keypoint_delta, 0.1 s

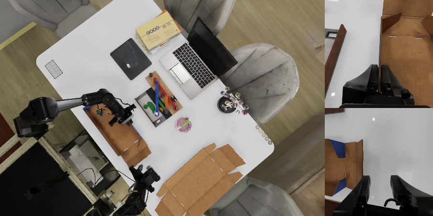R -92 985 -233, 4 93 35, 62 25 -74, 34. L -177 1031 12, 40 74 -54, -79 -2 -62, 2. Camera 1063, 0 100 9, 100 0 0

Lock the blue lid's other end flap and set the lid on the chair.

R502515496489495506493502500 L500500500503500503496500497
